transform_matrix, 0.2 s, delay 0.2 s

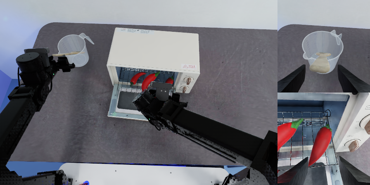R 348 -84 134, 77 -25 -59, -22 -97 13, 42. L 453 345 211, 89 5 -45, 6 -100 1, 47. Camera 38 7 774, 43 3 -90, 3 -100 -1
right matrix: 0.605 -0.219 0.765 0.348 -0.033 -0.967 -0.252 -0.084 0.795 0.127 -0.593 0.134; gripper: 0.042
left matrix: 0.446 0.060 0.893 0.453 0.032 -0.998 0.051 0.345 0.895 0.006 -0.447 0.211; gripper: 0.047

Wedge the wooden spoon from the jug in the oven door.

right matrix: 0.546 0.285 0.788 0.295 0.532 -0.845 -0.063 -0.091 0.648 0.453 -0.613 0.126; gripper: 0.048
left matrix: 0.433 0.068 0.899 0.467 0.035 -0.998 0.059 0.347 0.901 0.006 -0.434 0.208; gripper: 0.000
